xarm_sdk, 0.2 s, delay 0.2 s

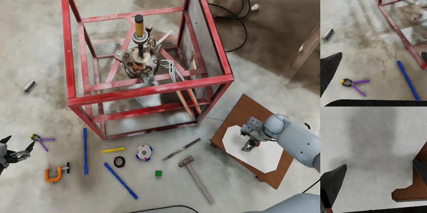R 297 -556 158, -6 4 -100, 75 -65 -7, 90. L 420 469 367, 76 -28 -58, -34 -94 0, 101. Camera 170 -26 1297, 32 -9 -94, -14 -99 5
right.set_servo_cartesian([297.3, -556.0, 157.9, -175.9, 0.3, 49.2])
right.set_gripper_position(756)
left.set_servo_cartesian([420.3, 468.8, 367.2, -179.8, -54.3, -20.2])
left.set_gripper_position(850)

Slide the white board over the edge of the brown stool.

right.set_servo_cartesian([268.5, -522.4, 153.2, -174.6, 0.2, 52.9])
right.set_gripper_position(741)
